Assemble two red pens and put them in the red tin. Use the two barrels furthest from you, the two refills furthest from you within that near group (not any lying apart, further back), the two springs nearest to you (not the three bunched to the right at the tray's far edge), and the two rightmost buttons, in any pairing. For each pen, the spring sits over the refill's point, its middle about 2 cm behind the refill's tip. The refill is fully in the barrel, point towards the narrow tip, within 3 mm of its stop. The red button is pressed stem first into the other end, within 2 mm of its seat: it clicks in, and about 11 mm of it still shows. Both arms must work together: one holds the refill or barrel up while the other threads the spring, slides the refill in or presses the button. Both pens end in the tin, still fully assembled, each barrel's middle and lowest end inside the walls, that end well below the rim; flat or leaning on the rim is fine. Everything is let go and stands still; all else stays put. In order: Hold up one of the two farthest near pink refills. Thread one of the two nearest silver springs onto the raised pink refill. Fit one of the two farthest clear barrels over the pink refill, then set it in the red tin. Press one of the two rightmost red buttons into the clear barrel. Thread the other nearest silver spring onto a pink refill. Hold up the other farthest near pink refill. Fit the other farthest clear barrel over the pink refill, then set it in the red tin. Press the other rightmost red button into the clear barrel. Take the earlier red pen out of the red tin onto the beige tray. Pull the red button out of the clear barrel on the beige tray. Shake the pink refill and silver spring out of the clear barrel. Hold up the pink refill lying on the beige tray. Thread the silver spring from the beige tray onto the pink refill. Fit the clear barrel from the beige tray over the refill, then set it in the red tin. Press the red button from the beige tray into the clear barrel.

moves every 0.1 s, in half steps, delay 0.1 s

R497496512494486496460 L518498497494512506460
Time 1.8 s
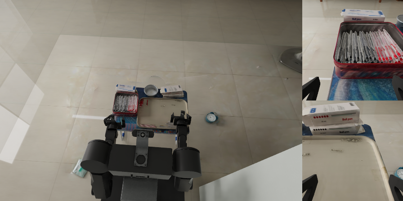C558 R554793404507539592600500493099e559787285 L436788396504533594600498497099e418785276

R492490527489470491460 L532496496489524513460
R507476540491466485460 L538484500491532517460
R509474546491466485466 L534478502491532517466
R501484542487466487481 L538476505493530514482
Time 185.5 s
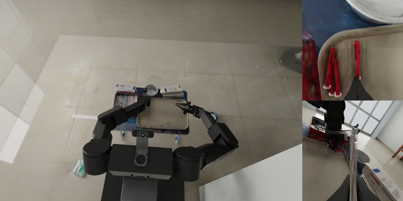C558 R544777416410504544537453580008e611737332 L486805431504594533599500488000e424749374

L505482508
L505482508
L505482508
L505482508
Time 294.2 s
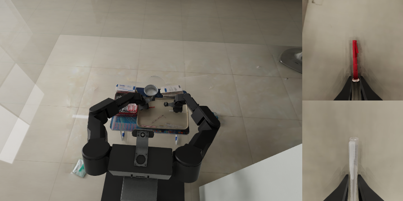C558 R550807415501600500510500599020e590734358 L493806423542590507517500401017e414736378

hold
R502496502
R502498502
R504480500 L498486502
R504462500 L498470502
R502452500 L502454498500498500500
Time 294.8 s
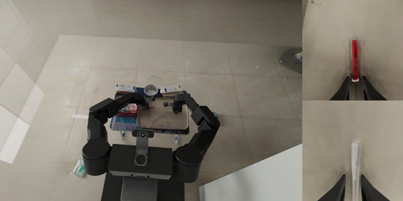C558 R549806414501600498510502599021e590733358 L493806423541591507518500402017e414736378

R506442502 L510444493
R506456498509512509500 L520450475504488496500
R502474494513522519500e546484467 L529460460502474498500
R505488484512526523500e551494457 L545476427498478496500
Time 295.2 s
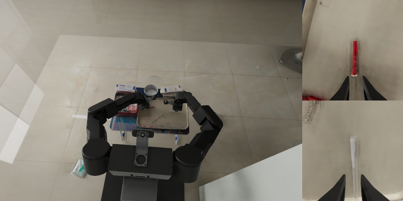C558 R547797416492600505520497598021e595732355 L494800421536592514532502405017e412738377

R510502469507522518500 L551488417496478496500
R498508464507524522500 L549480423498480498500
R492504466510524523500 L553472428500480498500
R498498476505512514500 L549472453502492494500e519532487
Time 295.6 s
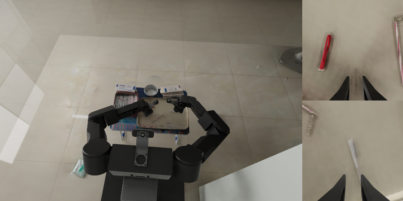C558 R547798412480597514539495592021e602733347 L499802408527594519553502415017e412746372

R501498478505510512500 L545478453499496492500e521530487
R497496486507516516500 L528482464500484498500
R504504474505514514500 L533484458500488496500
R507506480500508506500 L536482466500498494500
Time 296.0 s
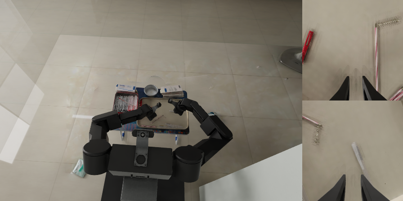C558 R546798409473594520548496587021e605736341 L504801401526594521561501421017e416752370

R503500484502508506500 L521494481500502496510
R497494488505512512500 L508504493502500498510e504494506
R503502478503510510500 L507512489500498498506e504494506
R507504480503510508500 L507508489
